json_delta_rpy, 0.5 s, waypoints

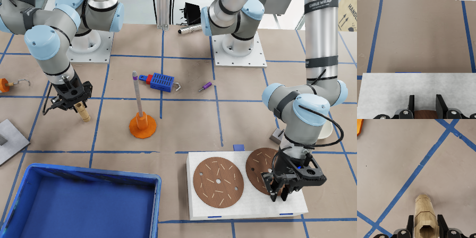R 412 -294 88, 0 0 -100, 60 -80 0, 34. L 739 358 109, 50 1 -87, 2 -100 0, 30. Camera 878 10 813, -50 6 -86, 2 100 6

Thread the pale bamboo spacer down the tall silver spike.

{"right": {"position": {"x": 0.1, "y": 0.0, "z": 7.0}, "rotation": {"roll": 0.0, "pitch": 0.4, "yaw": 0.0}, "grip": 0.00}, "left": {"position": {"x": -22.4, "y": -1.0, "z": 1.2}, "rotation": {"roll": -0.1, "pitch": -0.1, "yaw": 0.0}}}
